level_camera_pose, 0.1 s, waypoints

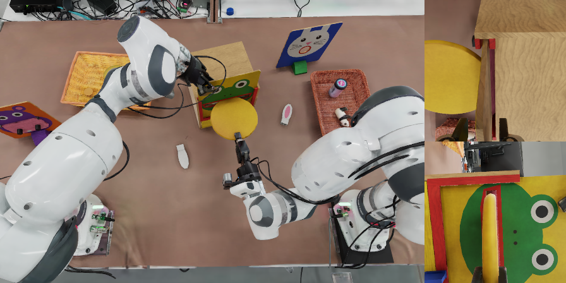R 86 849 339, -23 -1 97, 1 -100 -1, 15. L -7 719 475, 50 85 14, -26 0 97, 30. Camera 1034, -1 94 35, 100 1 0
R522712335477499597501400499015 L498680369550585514474500597030

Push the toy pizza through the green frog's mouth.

R521712336475499597501400499000 L498680369550586514474500597030
